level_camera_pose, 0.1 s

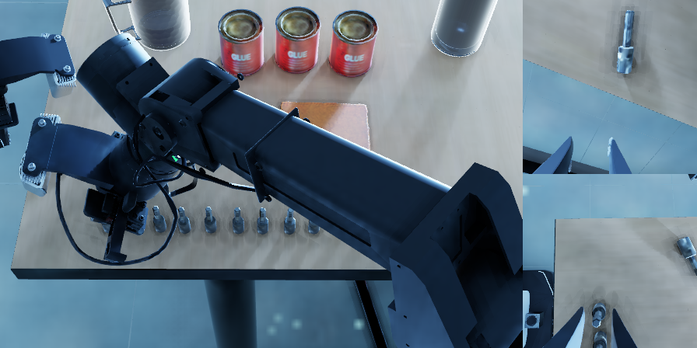R -171 648 353, -52 85 5, 8 -1 100, 20. L -299 642 450, 0 100 0, 35 0 -94, 28. Camera 698, 0 86 52, 100 0 0
R457662338448585505508499600020 L425661363500600500535500406028

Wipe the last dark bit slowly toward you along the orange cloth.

R459655338447585504507500600020 L427661363500600500535500406028
